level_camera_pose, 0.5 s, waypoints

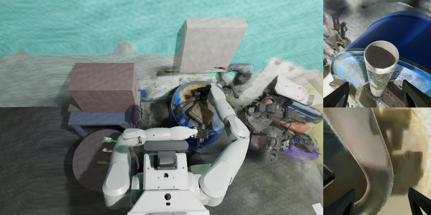R 367 1331 884, -21 94 28, -20 -33 92, 68. L 338 1294 503, 44 86 25, -90 42 13, 67. Camera 1438, 2 87 50, 100 -2 0
R592833471479594528480467592068 L585824376544586525410542513067

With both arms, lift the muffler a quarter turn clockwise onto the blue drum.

R589840472478594527479468593069 L588831376544587523410541514069
